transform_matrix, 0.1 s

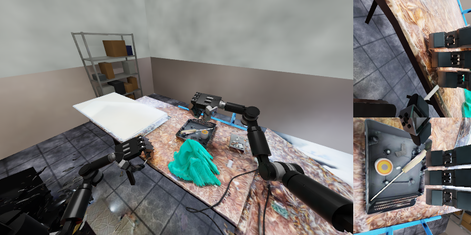R 665 -136 172, 14 -2 -99, -91 -40 -12, 18, tips -112 -70 126, -94 -93 123, -70 -111 123, -47 -128 115. L 478 176 -5, 18 -25 -95, 83 -48 29, 28, tips -111 67 130, -106 107 114, -77 120 118, -52 136 119. Base. Camera 34 1 600, 83 -1 -55, 0 -100 0
right matrix: 0.392 -0.909 0.141 0.665 -0.917 -0.399 -0.024 -0.136 0.078 -0.120 -0.990 0.172; gripper: 0.018; thumb: -0.112 -0.070 0.126; index: -0.094 -0.093 0.123; middle: -0.070 -0.111 0.123; ring: -0.047 -0.128 0.115
left matrix: 0.531 0.827 0.184 0.478 0.839 -0.483 -0.251 0.176 -0.118 0.288 -0.950 -0.005; gripper: 0.028; thumb: -0.111 0.067 0.130; index: -0.106 0.107 0.114; middle: -0.077 0.120 0.118; ring: -0.052 0.136 0.119
base: 0.000 0.000 0.000

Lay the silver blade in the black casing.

right thumb: -0.113 -0.070 0.126; index: -0.095 -0.093 0.123; middle: -0.071 -0.111 0.123
left matrix: 0.528 0.834 0.161 0.479 0.841 -0.487 -0.236 0.176 -0.118 0.260 -0.958 -0.007; gripper: 0.026; thumb: -0.111 0.068 0.129; middle: -0.078 0.120 0.117
base: 0.000 0.000 0.001
